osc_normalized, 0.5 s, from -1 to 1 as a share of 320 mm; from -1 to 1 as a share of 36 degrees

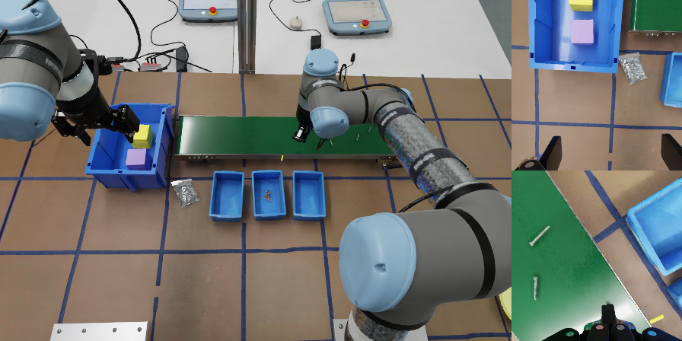R 631 -190 55, 0 0 -100, -83 55 0, 1. L 461 277 306, 1 -1 -100, 6 -100 1, 88. Camera 77 -17 915, 46 -3 -89, -1 -100 2

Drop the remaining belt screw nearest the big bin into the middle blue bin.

[-0.007, 0.007, -0.005, 0.000, 0.000, 0.000, 1.00, 0.000, 0.000, 0.000, 0.000, 0.000, 0.000, -1.00]
